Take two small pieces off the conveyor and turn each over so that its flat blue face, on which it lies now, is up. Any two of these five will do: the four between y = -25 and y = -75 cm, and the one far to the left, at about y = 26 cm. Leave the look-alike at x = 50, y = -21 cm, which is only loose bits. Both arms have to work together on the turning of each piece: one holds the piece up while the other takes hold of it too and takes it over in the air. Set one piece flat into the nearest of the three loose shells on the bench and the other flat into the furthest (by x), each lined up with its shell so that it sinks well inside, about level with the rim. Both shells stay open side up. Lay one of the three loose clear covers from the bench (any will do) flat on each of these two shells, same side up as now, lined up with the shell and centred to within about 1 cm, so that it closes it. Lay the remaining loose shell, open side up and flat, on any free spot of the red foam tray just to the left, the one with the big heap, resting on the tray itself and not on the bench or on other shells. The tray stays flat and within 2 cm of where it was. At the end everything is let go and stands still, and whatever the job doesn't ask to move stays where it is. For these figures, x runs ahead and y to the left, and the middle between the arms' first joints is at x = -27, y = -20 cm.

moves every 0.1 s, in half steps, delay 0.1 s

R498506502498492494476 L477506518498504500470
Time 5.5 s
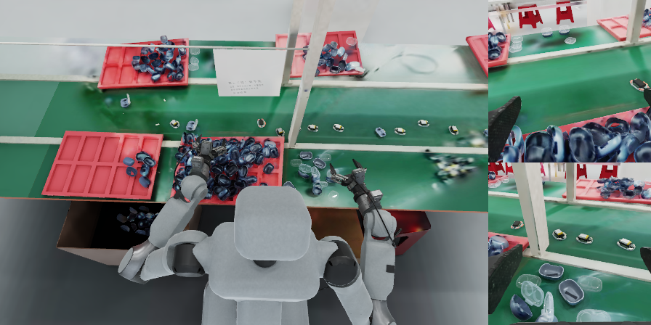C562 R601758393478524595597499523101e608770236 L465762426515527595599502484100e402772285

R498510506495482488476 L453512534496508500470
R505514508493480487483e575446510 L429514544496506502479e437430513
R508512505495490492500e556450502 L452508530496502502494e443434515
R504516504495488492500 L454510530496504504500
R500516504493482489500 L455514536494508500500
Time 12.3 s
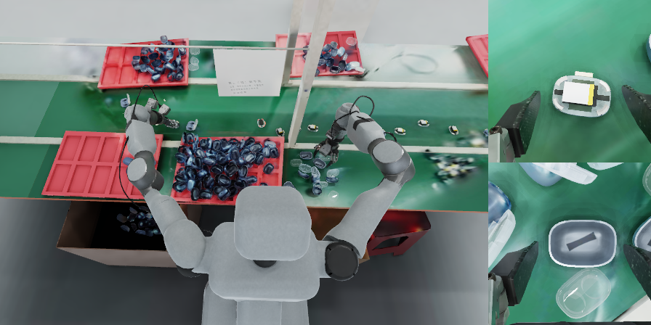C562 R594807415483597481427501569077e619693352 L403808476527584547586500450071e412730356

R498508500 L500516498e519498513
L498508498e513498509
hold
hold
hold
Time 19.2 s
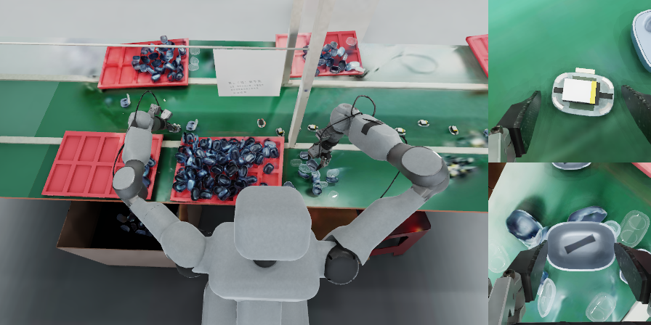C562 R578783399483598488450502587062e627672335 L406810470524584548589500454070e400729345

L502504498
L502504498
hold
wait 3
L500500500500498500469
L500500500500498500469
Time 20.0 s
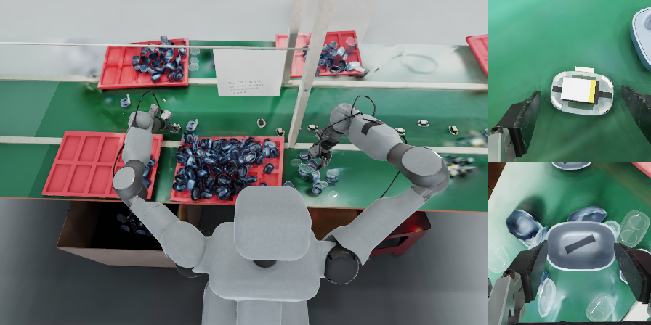C562 R578783399483598488450502587062e627672335 L406811469524584548589501455065e400730345

L502498500500500498479
L498500498500500498487
L498500500500500500487
L500500500500500500487
R471508492500514500490 L498470496
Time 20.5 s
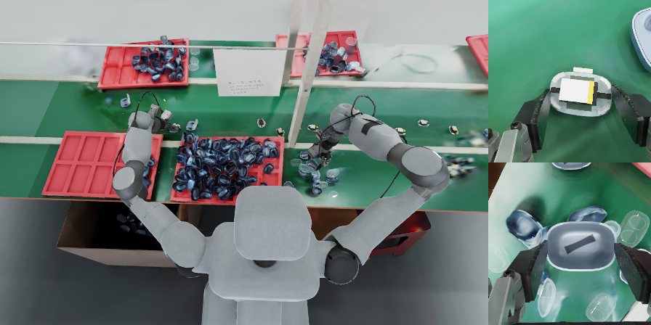C562 R578783399483598488450502587062e627672335 L406811469524584548589500455053e399729344

R443516486500528502490 L495440490
R453512484498518502490 L498444496
R455512484500518502490 L510444495504502494490
R443516486500526502490 L517436489503504488490
R450512482498518502490 L510438495503502490490
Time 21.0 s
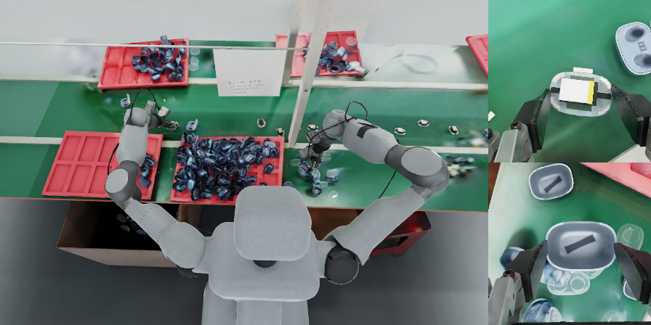C562 R567786397479598493470501595062e627672335 L406800467527584548589498454053e395726341

R449514484500522502490 L522444494505504482490e485476487
R436520481500530502490 L539442491508506469490e483480483
R452516478498518502490 L515460491505504482490
R452514480500518502490 L519472492505504482490
R441518485500528502490 L540468493508506471490
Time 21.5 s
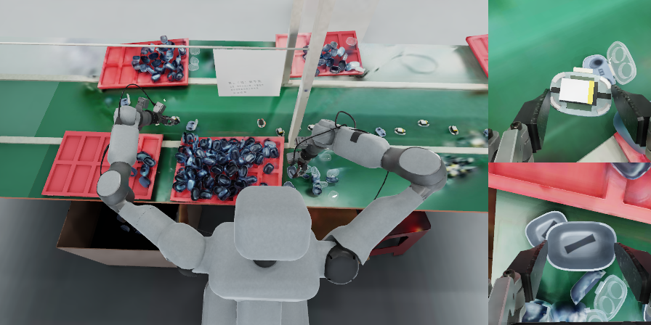C562 R554789393477597498492500600062e626673337 L412787465543575550586484451053e392722337

R452516480498518502490 L521480492504502480490
R452516482500518502490e479488516 L523482488502502480490
R438516483500528502490e472486520 L545470484504506470490
R458514479498518498490 L533482487502504478490e498498496
R483508487 L533480483498504480490e496494494
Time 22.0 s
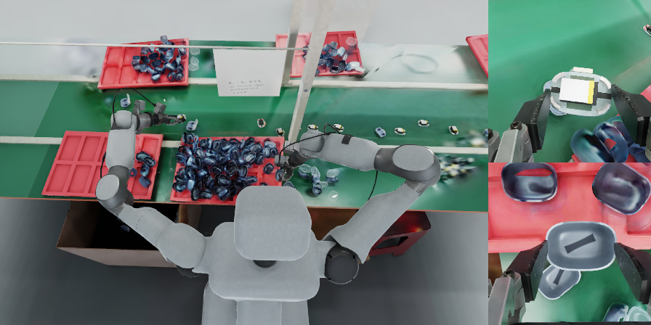C562 R541792390475597504515500599062e623672340 L421780462561561550578466447053e390724335

R496504498e476470502 L546472474496506476490
R498502498e466458503 L542472479498506478490
R506500504 L542476475498506478490
R506500502 L550468470496504474490
Re474470500 L550472470494504478490
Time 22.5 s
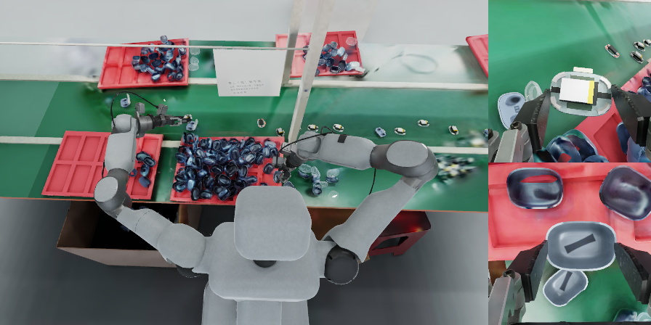C562 R539793389475597504516501599062e618668341 L432773456574548546567450445053e389724333

Re462460501 L552472470494506478490e491492489
R506500504 L556468467494506476490e491488489
L551474466494508480490
Re470470500 L553470464492508479490
Re464464499 L555468462492506477490
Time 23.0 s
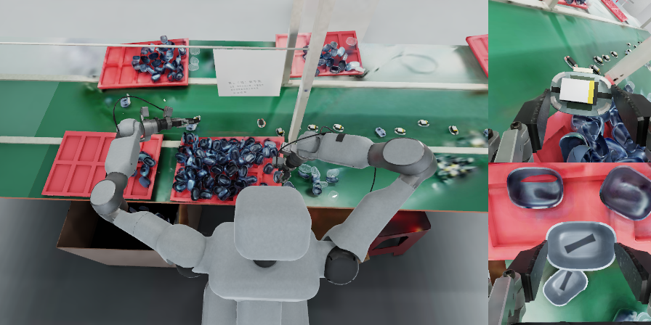C562 R539793389475597503516501599062e615664341 L445766448585534540552435445053e387724329

R504498504 L555468463492506479490
L557470461492506479490
L557468461492506479490e491488489
Re472476500 L557470459490508479490e493484491
Re472476500 L534484475495506488490
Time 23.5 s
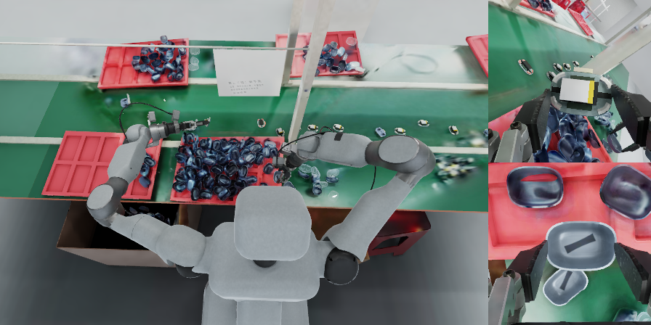C562 R539793389475597503516501599062e611661342 L459757439592518534534421449053e385724325

L534482475495504488490
L546470468493504483490
L559468459492508479490
L536480475495506486490e498486500
Re482486499 L534482475495504488490e496482500
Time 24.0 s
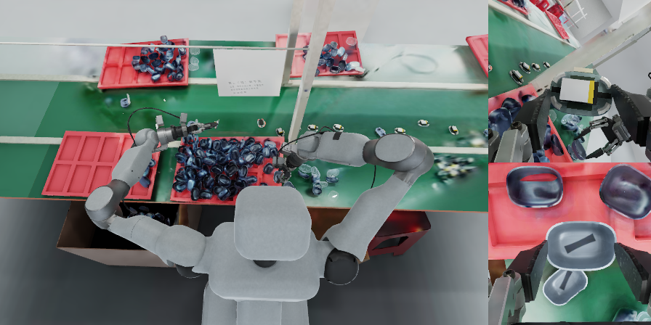C562 R540793389475597503516501599062e608658342 L470751432596507529520414453053e384724323

Re482486499 L544470468493504485490
L557468459490508481490
L536482473495506488490
L534484473493504489490
L546472468491504483490
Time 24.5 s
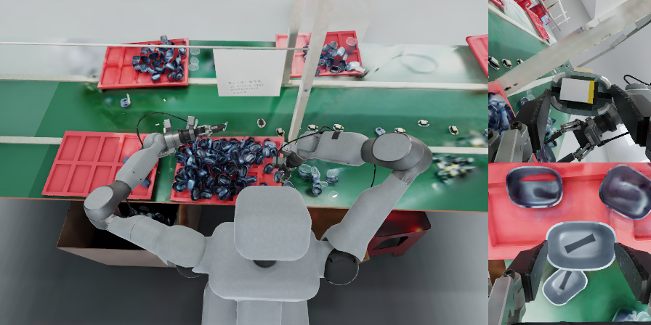C562 R540793389475597503516501599062e606657342 L480745425597496525507410458053e383722322

L557468457490508479490e500492504
L536480473495506486490e500488506
L536482473495506488490
Re490492499 L546468468493504483490
Re490492499 L557468459490508481490
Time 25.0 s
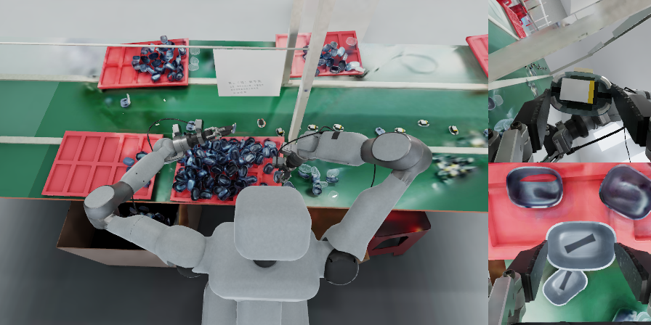C562 R539793389475597503516501599062e606657342 L490738418596483522492407464053e383722323

L538482471495506488490
L536482475495504488490
L544472468491504483490
L553472460490508481490
L538482471495506488490e505496514
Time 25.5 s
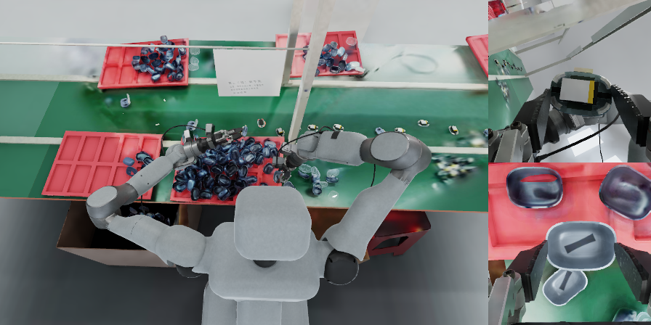C562 R540793389475597503516501599062e605656342 L501732410594471519477407471053e384723323

L528484480495504490490e505494512
L527480482495502490490
L528482480495504490490
L523488482495504492490
L517490487497502492490
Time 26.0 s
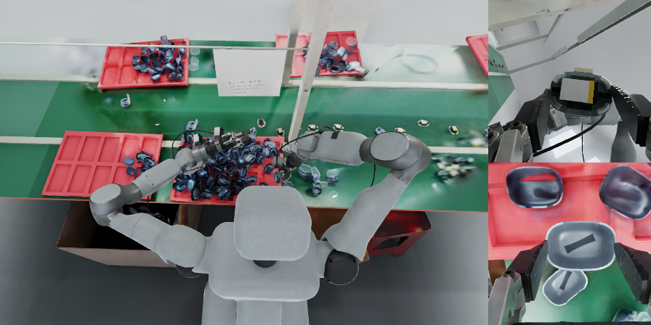C562 R540793389475597503516501599062e605656342 L509727405591464518468408476053e385724326

L513492489498502494490
L511492491
L511492493498500496490
L511492493498500494490
L511494491498502494490
